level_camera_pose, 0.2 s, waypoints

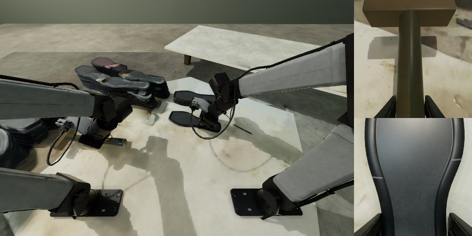R 113 443 325, -41 90 13, 31 0 95, 61. L -336 408 212, -70 71 7, 11 1 99, 27. Camera 463, 0 79 61, 100 0 0
R528611331459590513531500595061 L416602303430571507511501599027

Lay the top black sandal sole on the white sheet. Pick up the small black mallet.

R528611331459590513531500595021 L416601303429570507511501599000
